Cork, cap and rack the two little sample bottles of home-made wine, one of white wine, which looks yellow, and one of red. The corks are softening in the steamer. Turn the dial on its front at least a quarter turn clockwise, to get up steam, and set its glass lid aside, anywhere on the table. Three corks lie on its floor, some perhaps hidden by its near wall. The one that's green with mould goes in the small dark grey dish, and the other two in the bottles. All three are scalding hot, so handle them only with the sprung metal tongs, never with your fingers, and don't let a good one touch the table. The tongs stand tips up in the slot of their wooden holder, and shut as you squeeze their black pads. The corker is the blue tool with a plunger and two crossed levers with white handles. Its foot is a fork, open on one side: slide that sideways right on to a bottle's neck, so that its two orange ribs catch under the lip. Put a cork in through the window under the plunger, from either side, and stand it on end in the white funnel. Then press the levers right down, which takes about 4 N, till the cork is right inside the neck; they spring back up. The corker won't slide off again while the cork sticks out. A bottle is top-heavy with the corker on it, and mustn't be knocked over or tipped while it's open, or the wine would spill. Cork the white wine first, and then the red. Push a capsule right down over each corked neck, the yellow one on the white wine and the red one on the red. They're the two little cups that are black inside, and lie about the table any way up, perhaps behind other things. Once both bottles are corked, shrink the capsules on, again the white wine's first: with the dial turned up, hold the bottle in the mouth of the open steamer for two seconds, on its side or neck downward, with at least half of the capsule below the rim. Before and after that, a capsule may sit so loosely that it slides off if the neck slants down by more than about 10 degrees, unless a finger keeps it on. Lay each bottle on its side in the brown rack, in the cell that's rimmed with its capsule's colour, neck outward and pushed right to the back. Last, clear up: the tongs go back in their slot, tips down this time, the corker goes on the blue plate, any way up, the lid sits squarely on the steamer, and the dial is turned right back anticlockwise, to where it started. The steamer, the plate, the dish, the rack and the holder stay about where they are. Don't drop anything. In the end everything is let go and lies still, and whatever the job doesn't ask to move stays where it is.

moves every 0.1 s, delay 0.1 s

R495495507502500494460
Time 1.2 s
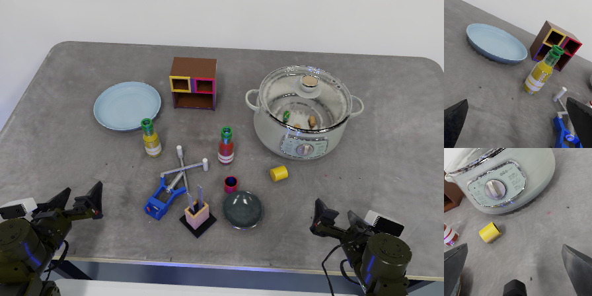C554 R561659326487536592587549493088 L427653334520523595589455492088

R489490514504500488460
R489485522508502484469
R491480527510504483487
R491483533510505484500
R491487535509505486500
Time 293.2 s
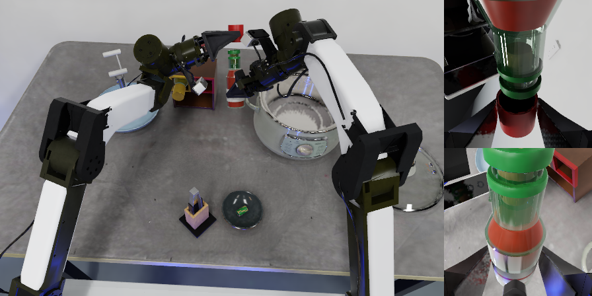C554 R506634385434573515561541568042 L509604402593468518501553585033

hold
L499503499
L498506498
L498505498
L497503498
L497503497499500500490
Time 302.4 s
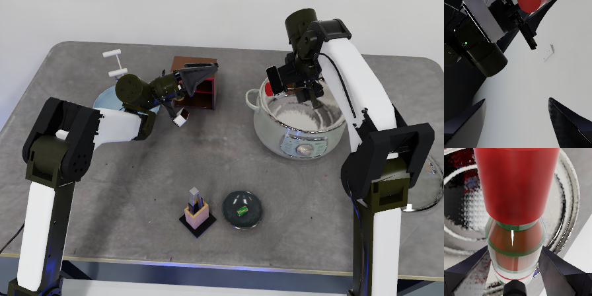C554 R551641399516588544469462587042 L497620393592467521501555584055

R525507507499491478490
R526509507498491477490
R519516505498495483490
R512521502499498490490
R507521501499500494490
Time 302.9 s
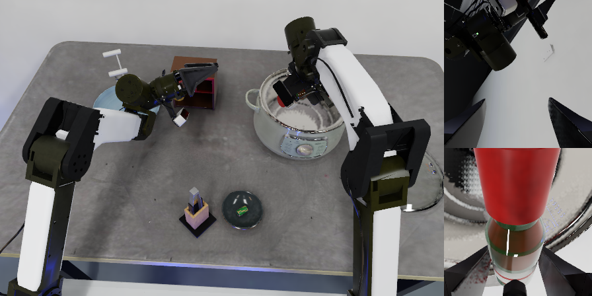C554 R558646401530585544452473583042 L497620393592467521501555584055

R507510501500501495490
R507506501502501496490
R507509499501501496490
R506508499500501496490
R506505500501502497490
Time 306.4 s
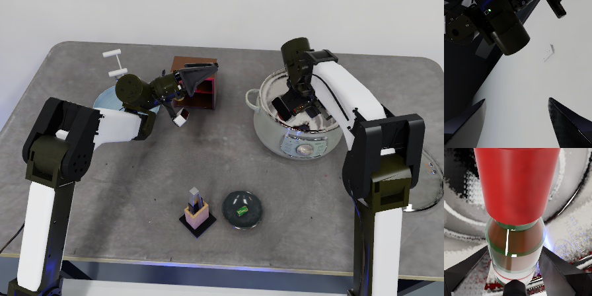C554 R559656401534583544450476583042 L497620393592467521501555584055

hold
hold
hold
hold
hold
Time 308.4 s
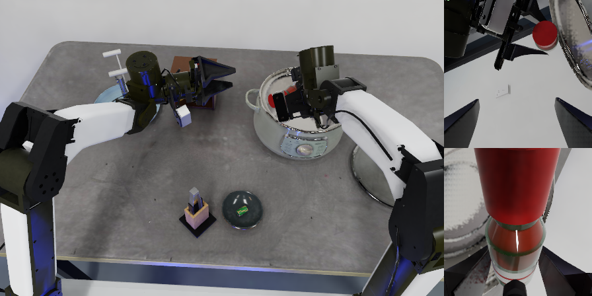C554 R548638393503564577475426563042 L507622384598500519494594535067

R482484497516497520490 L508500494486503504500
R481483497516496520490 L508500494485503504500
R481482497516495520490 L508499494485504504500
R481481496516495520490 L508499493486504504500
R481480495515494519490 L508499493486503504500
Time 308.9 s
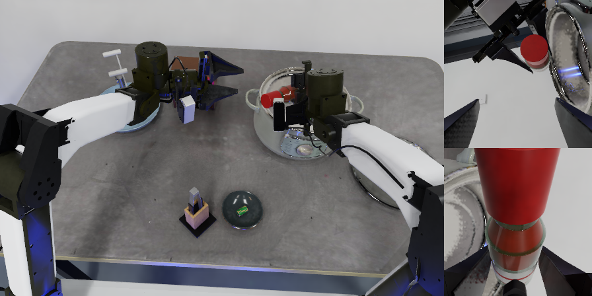C554 R542635390487547587492412546042 L510622382599510514488598515067

R481479495515493519490 L508499493485503504500
R482479495515493518490 L508499493486503504500
R484480495513493516490 L506499494488503503500
R487482496511494514490 L505500495490503503500
R491485498508496509490 L503501497494502501500
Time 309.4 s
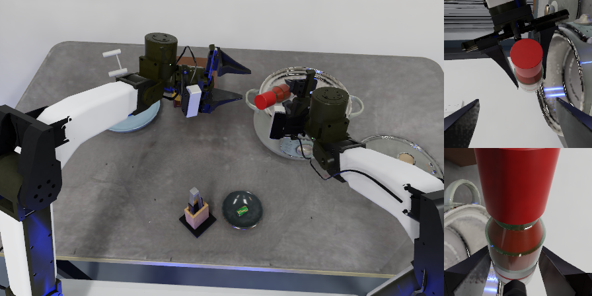C554 R536631387471525592510405529042 L513622379598519508481598496067

R492487498507496507490 L503502497495501501500
R492489497507495508490 L504501497495502501500
R491490496507495509490 L505500497494502502500
R491489496507495509490 L504499497494502502500
R492489497507495508490 L504500497494502501500
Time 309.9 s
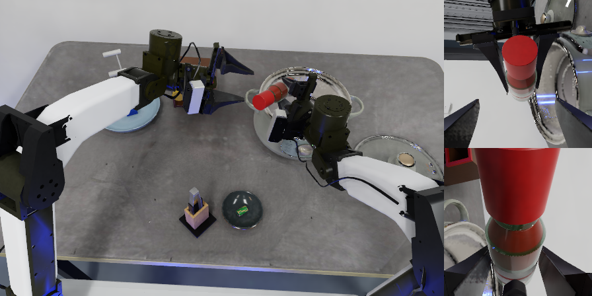C554 R533628386465514593518404521042 L514622377597523505478597488067

R494491498505496506490 L503501498496501500500
R496493499503498504490 L502500499
R498494500502499502490
R498495500
R498496500
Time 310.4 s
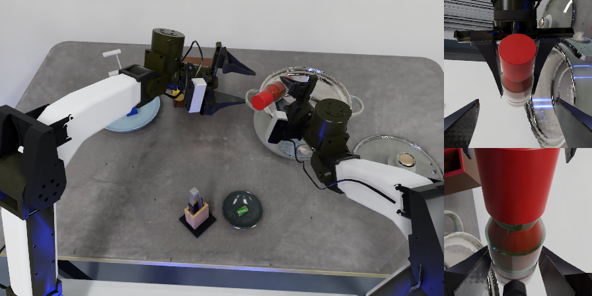C554 R532626385462508592522404518042 L515622377597524503477596484067

R499496500
R499496500
R499497500
hold
hold
hold
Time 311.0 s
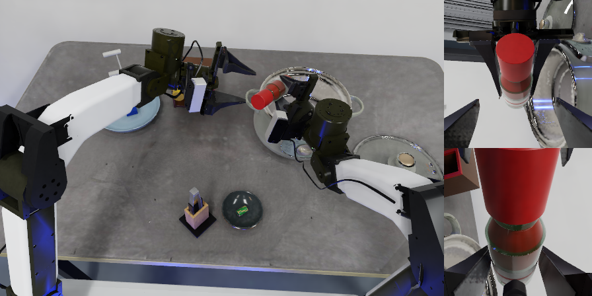C554 R531625385461507592523404517042 L515622377597524503477596484067

L511502501500501500500
L521504502500502500500
L516505501
L514505502499500500500
L514503504
L514504504
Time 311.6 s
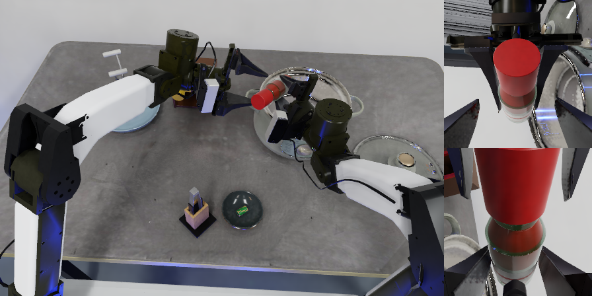C554 R531625385461507592523404517042 L522623376597523499477596485067

L513504502
L510503503
L508503504
L506502503500499500500
L506503503
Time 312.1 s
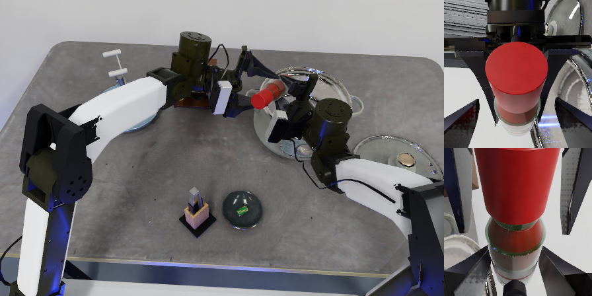C554 R531625385461507592523404517042 L528625377597523499477596484067

L507502503
L507503502
L505502502
L502502503
L500501503
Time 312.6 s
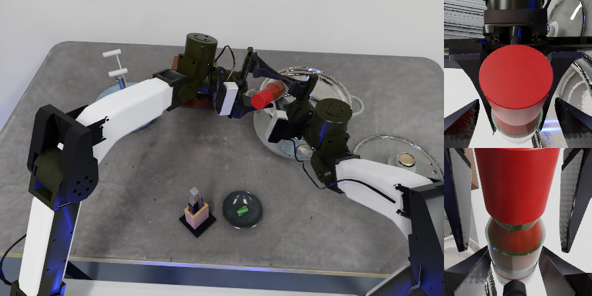C554 R531625385461507592523404517042 L531625377597522499478596484067

L500502502500499500460
L500502502500499500460
L500502502500499501460
L499502502500499501460
L499502502500499501460
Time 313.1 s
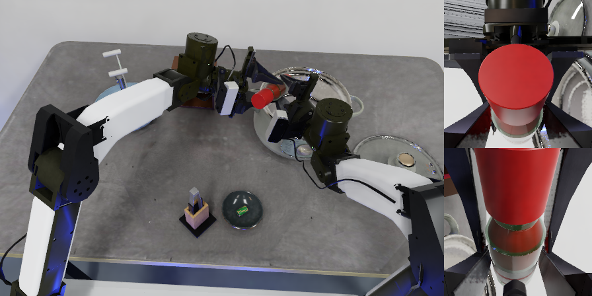C554 R532625385461506592523404517042 L531625377597522499478596484042

L500502501500499500460
hold
hold
hold
hold
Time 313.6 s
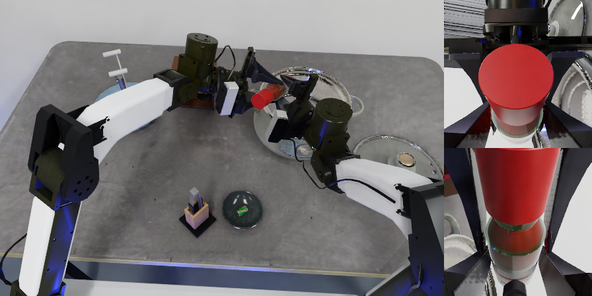C554 R532625385461507592523404517042 L531625377598522499478596484042

R499501500500500500523
R499500500500500500523
R500500500500500500519
R500504500 L500495499
R500504499 L500495499
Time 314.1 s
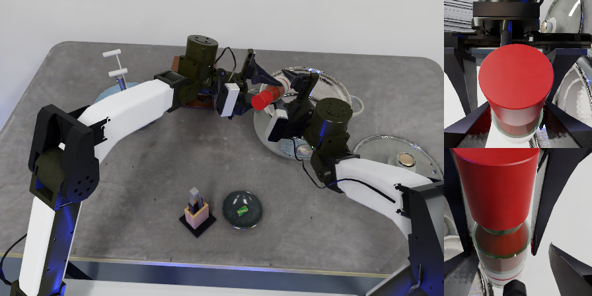C554 R531624385461505592523404515063 L531627377597524501477596483042

R500504499 L500495498
R500504500 L500495498
R500504500 L500496499
R500503500 L500496499
R501503500 L500496499
R501502500 L501497499
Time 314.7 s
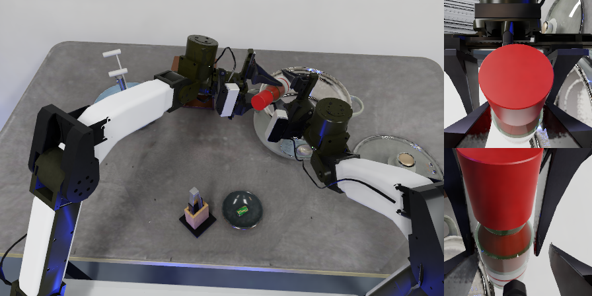C554 R531625385461506592523404516063 L531627377597523500477596483042

L500497499
L500498500
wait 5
R506499487
R513499474
R520500471497501503500 L491498508503499507490
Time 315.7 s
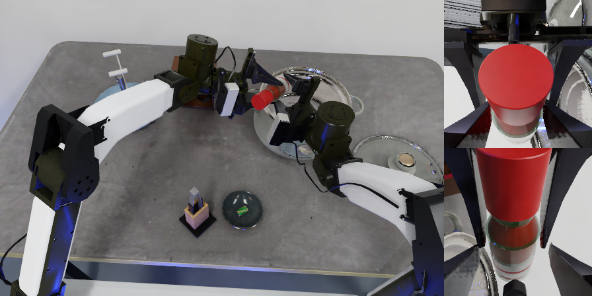C554 R533625382461507592523404517063 L531626377597523500478596484042

R524503473494503505500 L482497517507497514490
R516504484495503504500 L484503515505497512490
R516507492491505506500 L484515513503496513490
R523511495487508508500 L484518511502497515490
R529513494485510510500 L482515511504496516490
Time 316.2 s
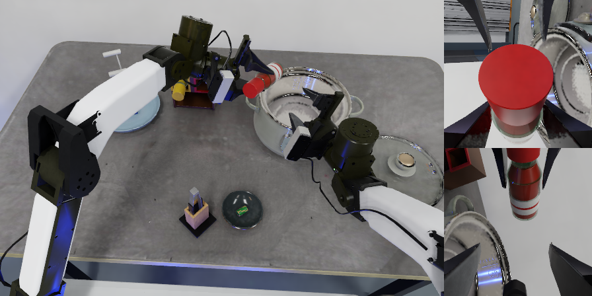C554 R542626372466513593531408524063 L525623383593536505464593492042

R529515494485511511500 L480515510504496517490
R529515494485511511500 L479519509504495517490
R529515494486512511500 L480522506503496517490
R528514494486513512500 L481522505504496517490
R528512495487513512500 L482521503505496516490
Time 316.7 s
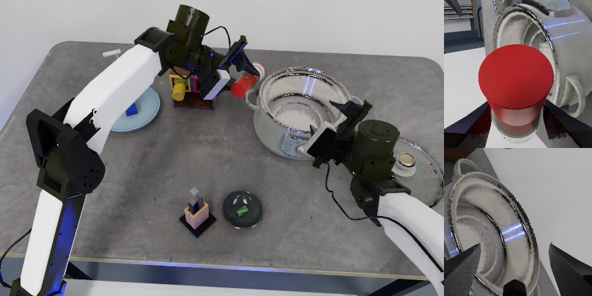C554 R556634369480529593552423536063 L516627387582556514444583498042

R528510495488513512500 L481523502505495517490
R528508495489513511500 L480521501506495516490
R527508495489514511500 L482522501506495516490
R527508496490514511500 L483522501507495515490
R527509495490515512500 L483523501508495515490
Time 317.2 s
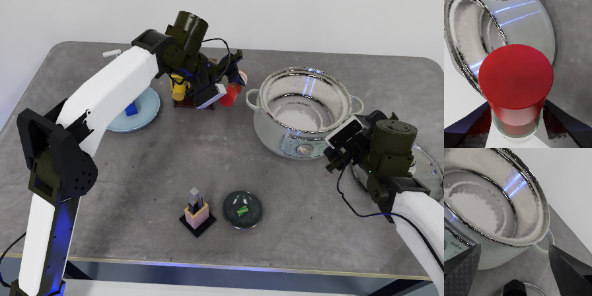C554 R571640366494545589573441534063 L507636388565571526426567501042

R527509495491515512500 L482521502508496515490
R527508495491515511500 L483520503509496515490
R527508496491515511500 L482521503509496515490
R526508496492516511500 L482520503509496515490
R526508495492516511500 L482520504509497515490
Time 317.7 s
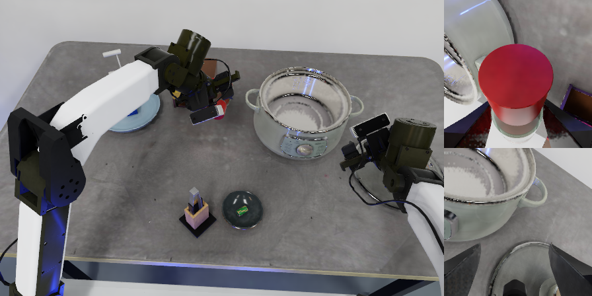C554 R584646362506559581590462521063 L500645389547579539413550504042

R526507495493516510500 L482519504509497516490
R526507496493516510500 L482519504509497516490
R526508496493516510500 L481518504509497516490
R527508496493516510500 L481517505509497517490
R527508495493517510500 L481517506508498517490
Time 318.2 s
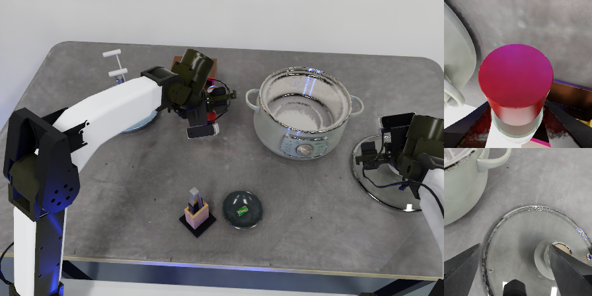C554 R597651359515570569598480499063 L493653390529581551405530507042

R526508495494517510500 L480517506508498517490
R524507496495516509500 L481516508507498515490
R520505497495513508500 L484513508506498514490
R517503498496511506500 L488511507504498511490
R510501499498506503500 L491510503502499508490
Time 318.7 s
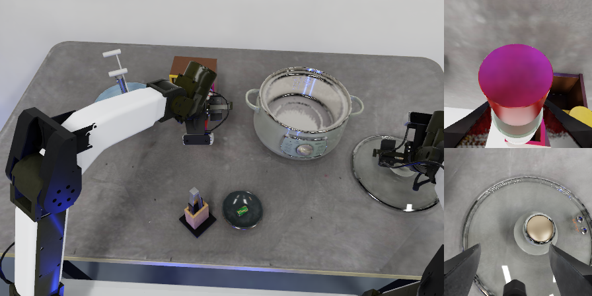C554 R608656356519580557597495475063 L487658393514579560401511508042

R508500500499505502500 L492509504501499506490
R509499501499505502500 L493507506501499506490
R510500501499505502500 L493506507501498505490
R509500500499504502500 L493504507501498505490
R508500500499504502500 L493503507501498505490
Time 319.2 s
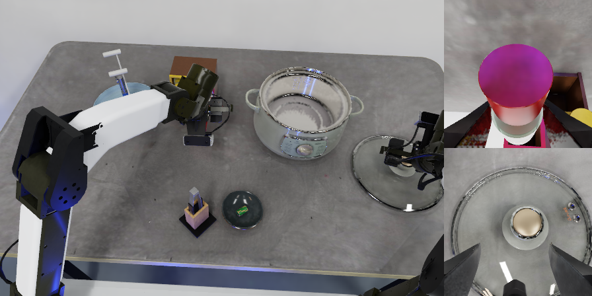C554 R612658355520583553594499466063 L487660395512578561401507509042

R508499501499504501500 L492504506501498505490
R507499501499504501500 L492505505500498505490
R505498501 L493504503500498505490
R503497501 L493504502500498504490
R502497502 L493504501500499504490
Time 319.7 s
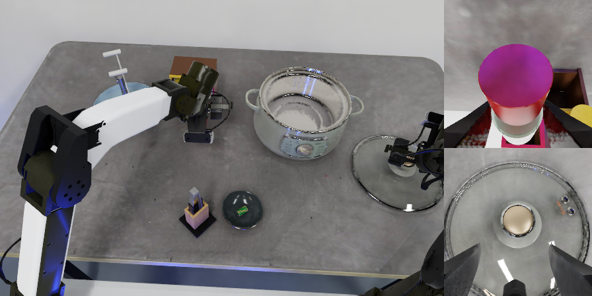C554 R614659354520584550592501461063 L486660397510578562401506509042

R502497502 L494504500500499504490
R502497502 L494504500500499504490
R502497502 L494504500500498504490
R502497502 L495504500500498503490
R501498502 L497503500
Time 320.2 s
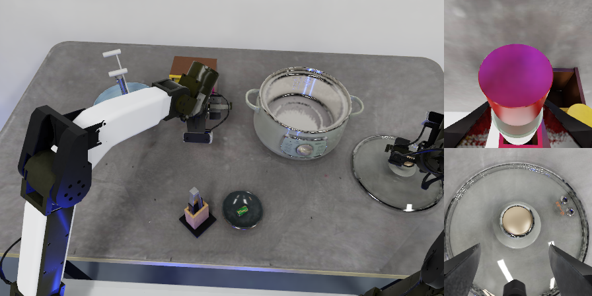C554 R614658354520584550592501460063 L485660398508578562400504508042

L498501500
hold
hold
L500501503
L500502506500501500490
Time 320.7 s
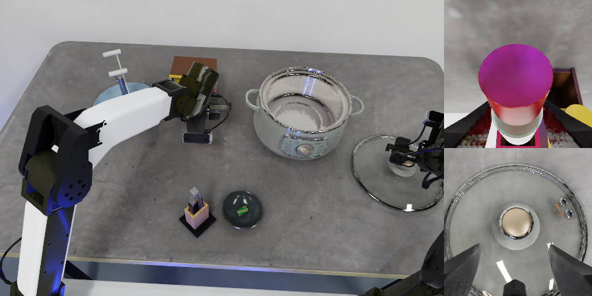C554 R614658354521584550592501461063 L485661398507578562400503508042

L500500506
L500498507500502499490
L502497507
L502499505
L502499502
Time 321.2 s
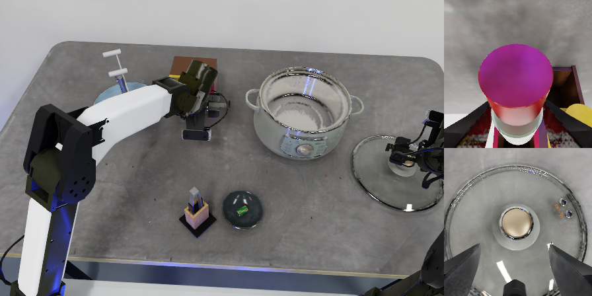C554 R614658354521584550592501461063 L484661401507578562400502508042

L503498501
L503498501
L502498501
L502499501
L502499501
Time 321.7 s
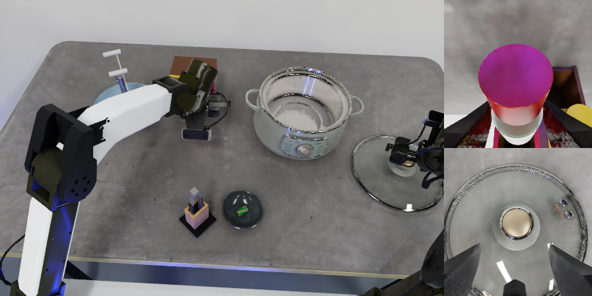C554 R614658354521584550592501461063 L484661401507579561400502509042

hold
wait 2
L500498501
L500497502500501499490
L500497502
L499497502
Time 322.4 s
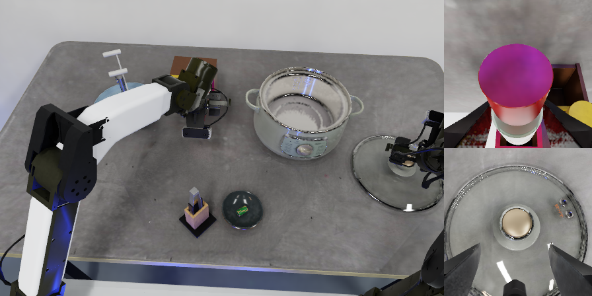C554 R614658354521584550592501461063 L485660401509578562401504510042

hold
hold
L500501501
L500501503
L500501504
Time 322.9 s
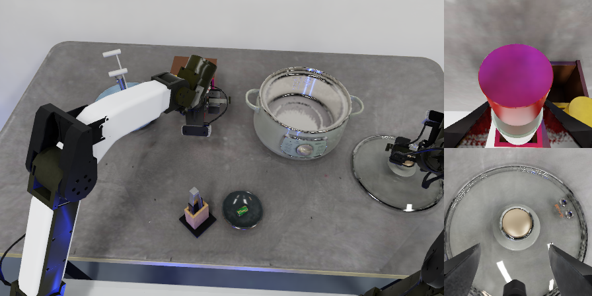C554 R614658354521584550592501461063 L485660402509578561401504510042

L500500504
L500500504
L499500503
L498500502
L499499502
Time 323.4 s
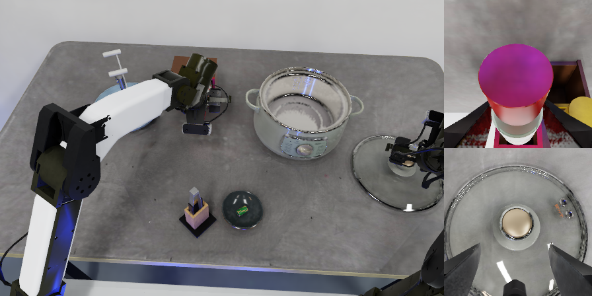C554 R614658354521584550592501461063 L485660403509579561401504510042

L500499502
hold
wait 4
L499499498
L499499495
L500499495500499500490
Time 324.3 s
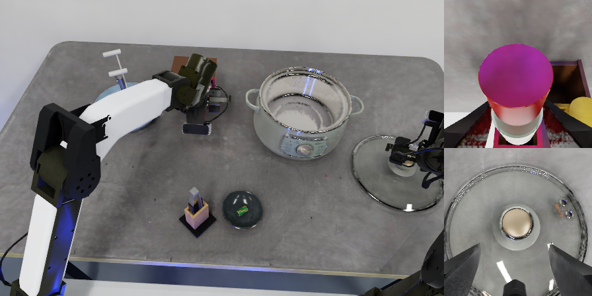C554 R614658354521584550592501461063 L485660403509578561401504510042

L500498496499498501490
L500499497
L500499497
L499501500
L499502502
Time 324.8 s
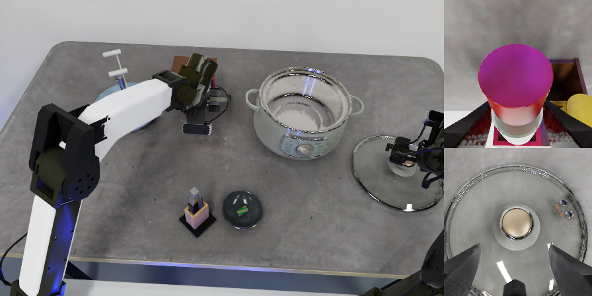C554 R614658354521584550592501461063 L485659403508579561400503509042

L500502503
L501502504
L500501503
L499501501
L499502501
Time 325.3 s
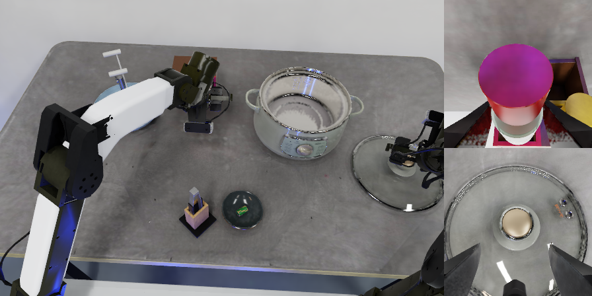C554 R614658354521584550592501461063 L486659404508579561400503509042

L499502501
hold
L498501500
L499501500
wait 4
L499501497
L499501495
L500500495499499500490
L503497497499498499490
L504496497
L504497498
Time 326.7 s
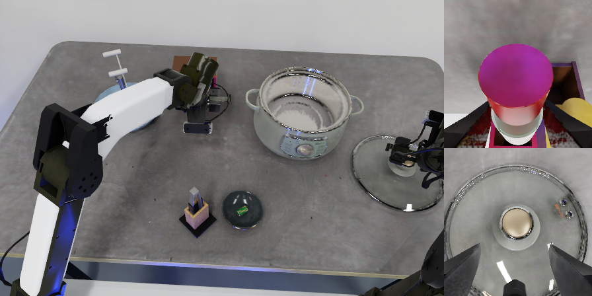C554 R614658354521584550592501461063 L485660404507579560400503507042

L503500499
L503499501
L503499502
L504499503
L503499502
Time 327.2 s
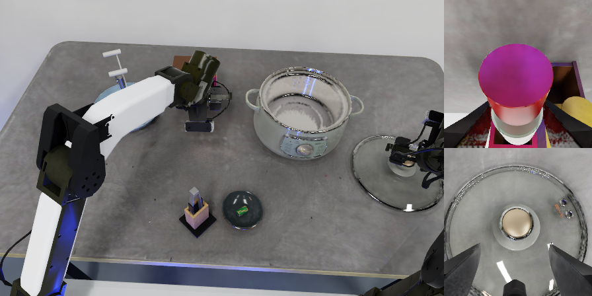C554 R614658354521584550592501461063 L485660404507580560400504506042

L503499501
L502499500
L502498500
L502498501
L502498500
L502499500
L502499500
L502499500
L502499500
L502499501
L502499501
L501499501
hold
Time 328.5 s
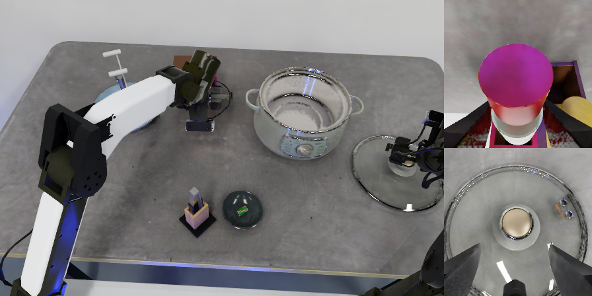C554 R614658354521584550592501461063 L486660405507580560400504507042

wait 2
L501500498
L502501496501499500490
L502502497501499501490
L503503498501498502490
L500503497
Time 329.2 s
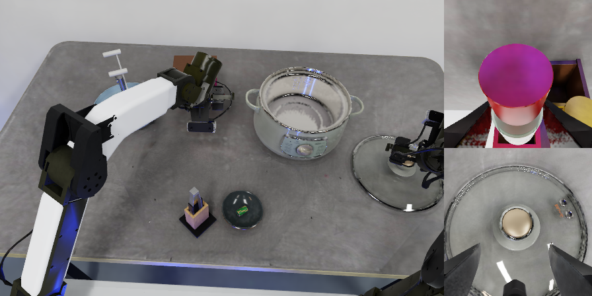C554 R614658354521584550592501461063 L487660405507578562400504507042

L498503497
L497503499
L497503502
L497504502
L497504502
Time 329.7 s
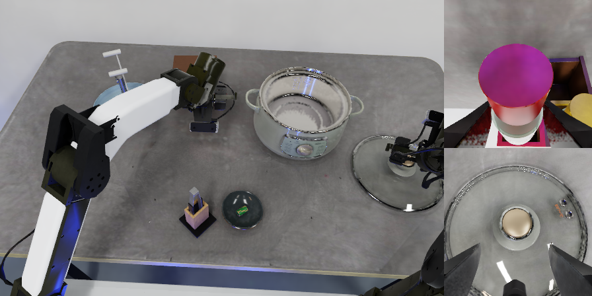C554 R614658354521584550592501461063 L488660406507578563400503507042

L496504501
L496503500
L495502499
L495502499
L496502499
L496502498
